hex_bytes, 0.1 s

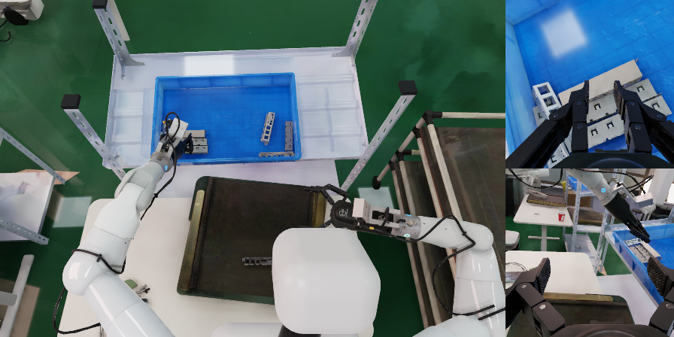R 125 824 332, -97 9 23, 21 -18 96, 99. L -251 965 676, 12 56 82, 91 26 -31, 27. Camera 1363, -1 88 48, 100 1 0

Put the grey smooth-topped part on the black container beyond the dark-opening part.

8008008008008008000007FE801813800800800B6E
